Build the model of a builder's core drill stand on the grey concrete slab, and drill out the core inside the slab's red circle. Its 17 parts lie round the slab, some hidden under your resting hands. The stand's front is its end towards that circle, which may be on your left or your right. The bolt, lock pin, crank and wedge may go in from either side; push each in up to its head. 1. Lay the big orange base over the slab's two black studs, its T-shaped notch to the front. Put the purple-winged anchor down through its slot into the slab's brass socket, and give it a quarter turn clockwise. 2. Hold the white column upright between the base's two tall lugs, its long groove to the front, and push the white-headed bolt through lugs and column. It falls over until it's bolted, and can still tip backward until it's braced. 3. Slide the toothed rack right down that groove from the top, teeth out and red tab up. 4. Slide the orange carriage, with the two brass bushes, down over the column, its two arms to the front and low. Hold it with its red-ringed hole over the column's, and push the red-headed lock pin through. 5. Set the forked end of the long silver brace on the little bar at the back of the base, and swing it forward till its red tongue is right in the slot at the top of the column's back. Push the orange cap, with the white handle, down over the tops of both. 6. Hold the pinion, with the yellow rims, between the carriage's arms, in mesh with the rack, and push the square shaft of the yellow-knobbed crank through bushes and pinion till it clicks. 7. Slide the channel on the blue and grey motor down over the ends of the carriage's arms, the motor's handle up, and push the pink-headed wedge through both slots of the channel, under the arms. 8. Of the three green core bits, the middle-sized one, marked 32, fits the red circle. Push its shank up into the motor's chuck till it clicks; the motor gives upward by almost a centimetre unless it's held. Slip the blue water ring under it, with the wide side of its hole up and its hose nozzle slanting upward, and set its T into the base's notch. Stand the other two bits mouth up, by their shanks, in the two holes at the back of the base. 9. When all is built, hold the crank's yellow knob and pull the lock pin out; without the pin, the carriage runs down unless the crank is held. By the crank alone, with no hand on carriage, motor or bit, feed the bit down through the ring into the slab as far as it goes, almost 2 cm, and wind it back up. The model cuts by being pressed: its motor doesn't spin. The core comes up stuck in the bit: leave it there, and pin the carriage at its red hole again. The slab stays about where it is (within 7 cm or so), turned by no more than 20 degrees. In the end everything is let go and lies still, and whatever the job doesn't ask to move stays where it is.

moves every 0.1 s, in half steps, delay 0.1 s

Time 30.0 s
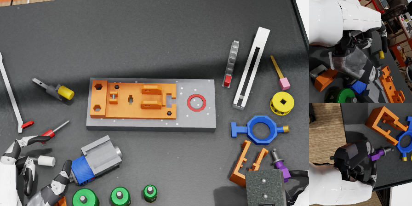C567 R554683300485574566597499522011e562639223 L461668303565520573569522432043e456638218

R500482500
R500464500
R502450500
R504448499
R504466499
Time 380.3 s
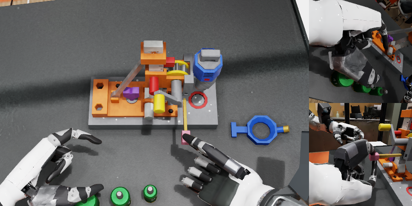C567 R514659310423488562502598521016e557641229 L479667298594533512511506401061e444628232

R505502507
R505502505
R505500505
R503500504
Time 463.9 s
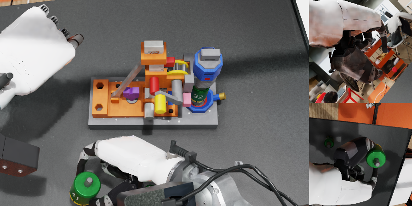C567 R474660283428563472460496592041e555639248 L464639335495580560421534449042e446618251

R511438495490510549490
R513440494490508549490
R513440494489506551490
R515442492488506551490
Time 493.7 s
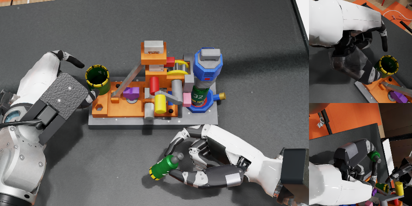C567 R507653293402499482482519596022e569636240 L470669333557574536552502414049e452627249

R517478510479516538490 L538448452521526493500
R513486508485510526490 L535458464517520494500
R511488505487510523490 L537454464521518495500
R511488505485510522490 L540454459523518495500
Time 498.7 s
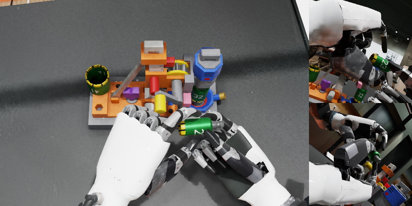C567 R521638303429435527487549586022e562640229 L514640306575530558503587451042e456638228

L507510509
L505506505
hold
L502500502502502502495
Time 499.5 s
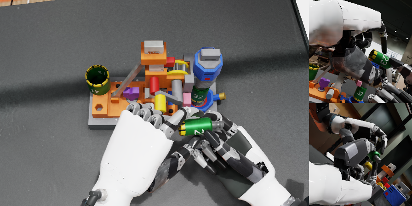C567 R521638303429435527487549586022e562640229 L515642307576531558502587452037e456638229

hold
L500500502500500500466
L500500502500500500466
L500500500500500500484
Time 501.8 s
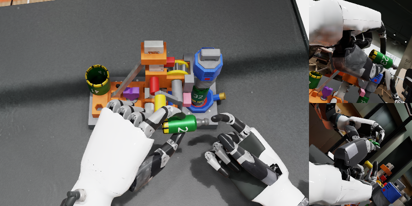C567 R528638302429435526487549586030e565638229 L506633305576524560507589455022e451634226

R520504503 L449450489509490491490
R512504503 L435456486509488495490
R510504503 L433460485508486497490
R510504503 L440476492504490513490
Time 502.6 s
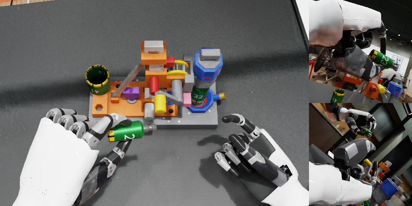C567 R530639302429435527487549586030e566638229 L491631302568537563493589455022e442625219

L465532518496502546490
L469534522496502546490
L469534522498504546490
L470532526498504546490
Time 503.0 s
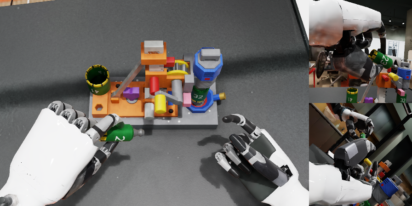C567 R530639302429435527487549586030e566638229 L487637304558556559468583454022e438620222

L471538525496504548490
L475542525494504548490
L475542525496504546490
L474542527496504546490
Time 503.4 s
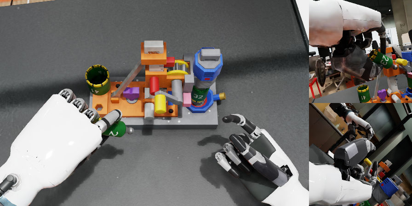C567 R530639302429435527487549586030e566638229 L485644308541573555441567455022e437617229

L474542529496504548490
L474542531498504548490
L474540533498504546490
L473542537498506546490
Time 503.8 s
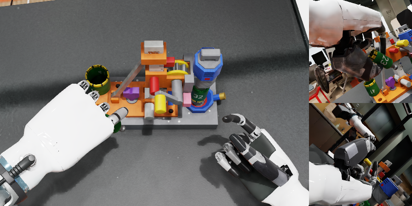C567 R530639302429435527487549586030e566638229 L484650312525581553425550458022e438617235

L473544539500506546490
L470548545500508546490
L468550548502508545490
L471534535500504530490
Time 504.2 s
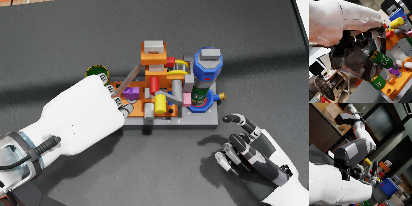C567 R530639302429435527487549586030e566638229 L482657319507585552411529465022e440616243

L472530531501504526490
L476520533503504523490
L479518540503506523490
L478514531502502518490
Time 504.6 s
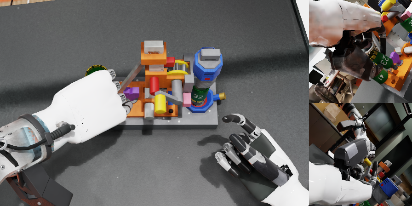C567 R530639302429435527487549586030e566638229 L480663323497585552406515470022e443616249

L480512528502500514490
L483506524503500510490
L485502526505500509490
L485500524505500509490
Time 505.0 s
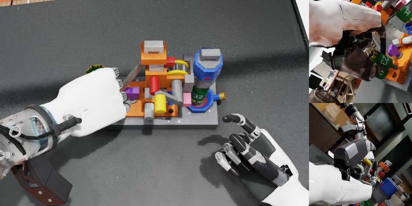C567 R530639302429435527487549586031e566638229 L479666326492585552404507472022e446616253

L487500525505500509490
L487496527503500506490
L487494525503498506490
L488494519
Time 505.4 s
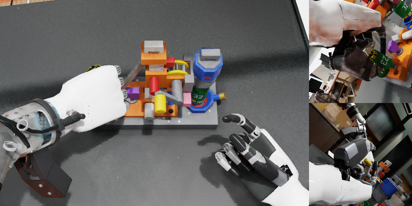C567 R530639302429435527487549586031e566638229 L478668328489584552403503474022e448615255

L490492513
L492488513
L492486513504496499490
L492486513504496499490
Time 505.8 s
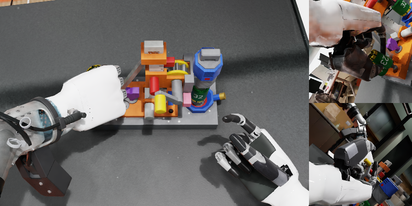C567 R530639302429435527487549586031e566638229 L478669328488585552403502474022e448615256

L492484513504496499490
L493486511
L495488509
L497490508
L499492506
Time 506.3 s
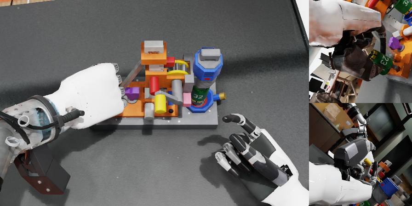C567 R530639302429435527487549586031e566638229 L477668329487584553404502473022e448615256

L499494504
hold
hold
hold
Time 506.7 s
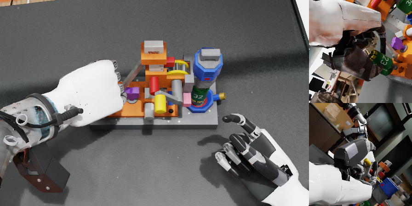C567 R530639302429435527487549586031e566638229 L477667330487584553404503473022e448615256

hold
L500506500
L500510500
L500514500500500498490
L501516496
L501518494
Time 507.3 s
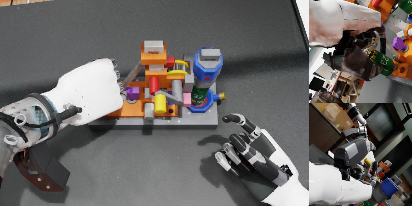C567 R530639302429435527487549586031e566638229 L477667331488583554404505472022e448615256

L501518492
L501518494
L501518492
L501518492
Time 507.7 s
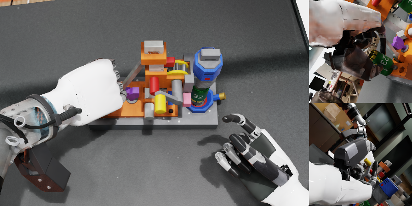C567 R530639302429435527487549586031e566638229 L477668331489583554404505472022e449615256

L501518492
L501518490
L501518490
L501518490
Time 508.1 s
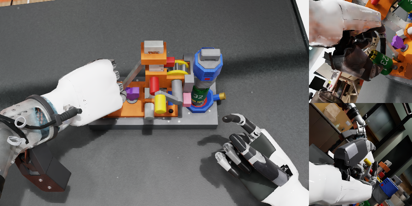C567 R530639302429435527487549586031e566638229 L477668331489583554404505472022e449616257

L501518490
L501520490
L501522490
L501522490
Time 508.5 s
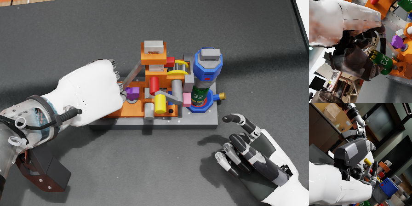C567 R530639302429435527487549586031e566638229 L477669331489583555404506472022e449616257

L501518490
L502516488
L502516488
L501516490
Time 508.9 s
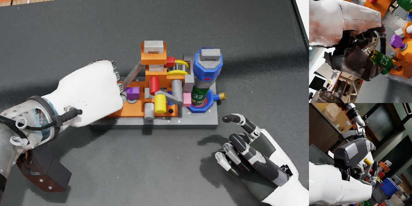C567 R530639302429435527487549586031e566638229 L477670331489583554404505472022e449616257

L501512492
L501512490
L499512492
L499510492
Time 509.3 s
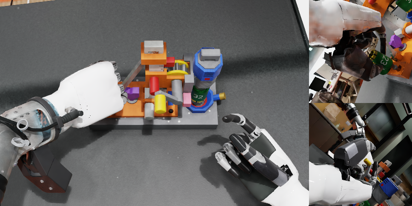C567 R530639302429435527487549586031e566638229 L477670331489583555404505472022e449616257

L499510492
L499510492
L499510492
L499510492
L499510492
L499510492
L499510494
L499510492
L499510492
L501506494
L501502496498500500490
L500498498
L500494502500500498490
L500490502
L499486504502500498490
L500488502
L500492500
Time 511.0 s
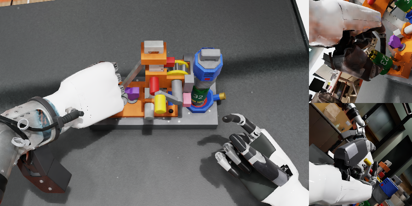C567 R530639302429435527487549586031e566638229 L477670330488583554404504473022e449616257

L500490500501498496490
L500486502
L500486502
L501486504
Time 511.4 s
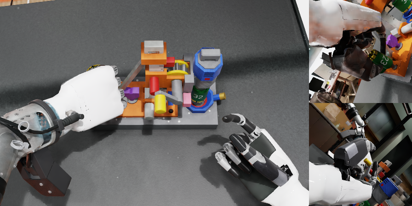C567 R530639302429435527487549586031e566638229 L477671329488584554404503473022e449616256

L501488504
L501488504
L501488504
L501488504
L499488506
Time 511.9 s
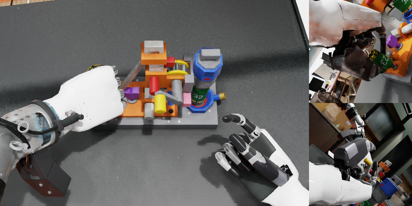C567 R530639302429435527487549586031e566638229 L477670329488584553404504473022e449616256

L501490506
L501492506
L501494506
L501494506
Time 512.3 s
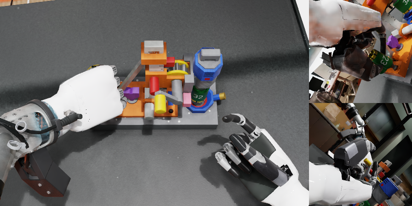C567 R530639302429435527487549586031e566638229 L477670329489584553404504473022e448616256

L501494506
L499494506
L499496504
L499496504
L499496504
hold
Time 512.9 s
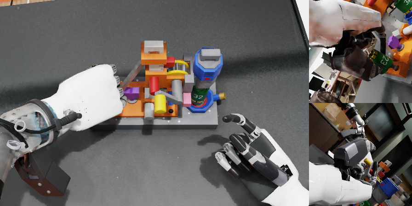C567 R530639302429435527487549586031e566638229 L477670329489584554404505473022e448616256

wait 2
L500502500498502500490
L502504500
L500506498
L502510496
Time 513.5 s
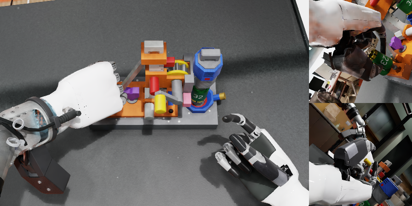C567 R530639302429435527487549586031e566638229 L477669330490584554404506473022e449616256

L502508496
L499508496
L496508498
L496508498
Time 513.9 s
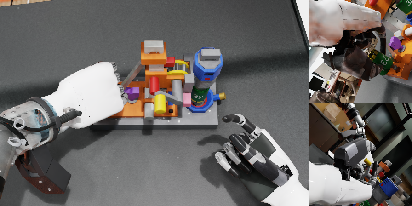C567 R530639302429435527487549586031e566638229 L477669330491584554404507473022e449616256

L496508498
L501508494
L503510494
L505510493
